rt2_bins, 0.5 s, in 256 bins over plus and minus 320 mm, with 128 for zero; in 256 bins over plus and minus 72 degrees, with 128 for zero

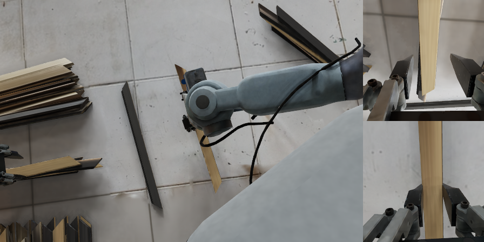R 299 -146 46, 8 -3 -100, -34 -94 0, 23. L 462 270 109, -10 -24 -97, 91 -41 0, 44. Camera 113 50 1188, 19 -14 -97, -60 -80 0

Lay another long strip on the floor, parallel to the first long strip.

0 129 128 118 128 128 128 254 127 129 115 128 128 128 139
